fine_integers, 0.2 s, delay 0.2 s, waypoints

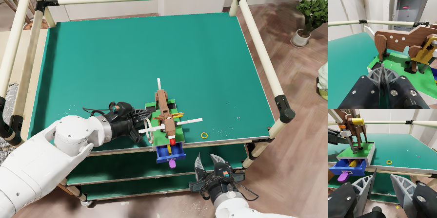R 430 -140 31, 86 12 -50, 13 -99 -1, 42. L 575 19 50, 47 -75 -46, -85 -53 0, 0. Camera 179 6 746, 51 -5 -86, -9 -100 1
42974,-14030,3135,-26491,-1651,-15359,4184,57468,1869,4993,20349,-11277,12319,0

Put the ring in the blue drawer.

44646,-15580,2735,-26525,-1855,-15361,4242,57582,2149,4802,20539,-11207,12414,0
